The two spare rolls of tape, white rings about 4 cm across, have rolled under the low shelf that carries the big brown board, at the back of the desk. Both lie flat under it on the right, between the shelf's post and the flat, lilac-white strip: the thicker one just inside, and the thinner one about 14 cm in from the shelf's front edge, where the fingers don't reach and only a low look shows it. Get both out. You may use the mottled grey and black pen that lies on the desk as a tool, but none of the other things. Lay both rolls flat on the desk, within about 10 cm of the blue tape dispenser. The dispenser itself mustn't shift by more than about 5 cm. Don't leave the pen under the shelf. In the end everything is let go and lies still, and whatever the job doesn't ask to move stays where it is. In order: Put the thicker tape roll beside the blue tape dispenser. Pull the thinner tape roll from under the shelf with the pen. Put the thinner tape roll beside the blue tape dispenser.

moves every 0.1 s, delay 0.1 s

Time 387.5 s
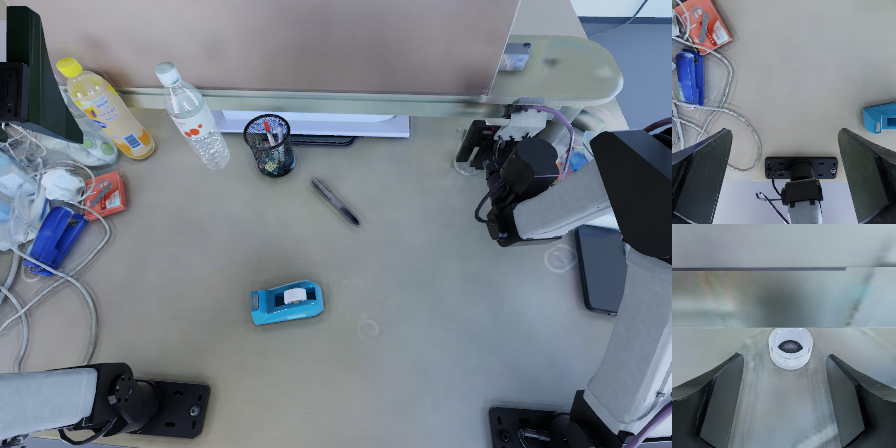C563 R581628367507502600600501493069 L423566311505590544600498493087

R503508514496500500500
R503509513496500500500
R503508513497500500500
R503508513497499500500
R504508509496499500500
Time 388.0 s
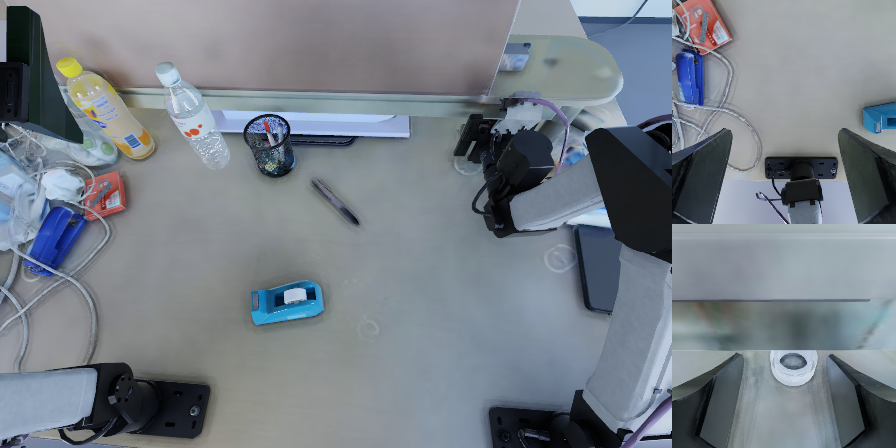C563 R581629372507502600600501493069 L423566311505590544600498493087

R503506507497499500500
R504506506497500500500
R504505506
R504505506
R504505505
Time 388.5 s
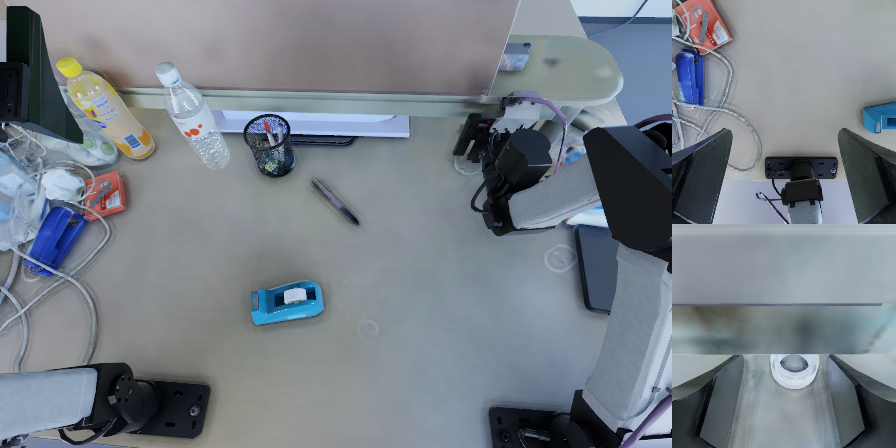C563 R581630373507503600600501493069 L423566311505590544600498493087

R504505504
R504505502
R501503501
hold
R498499500
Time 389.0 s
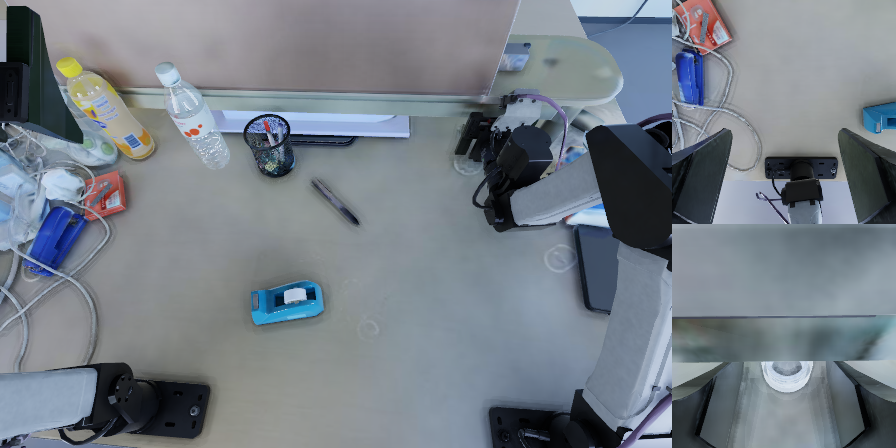C563 R582631374508505600600501492069 L423566311505590544600498493087

R498498500
R498498500
R499498500
R499498500
R499498500
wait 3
R500498500500500500460
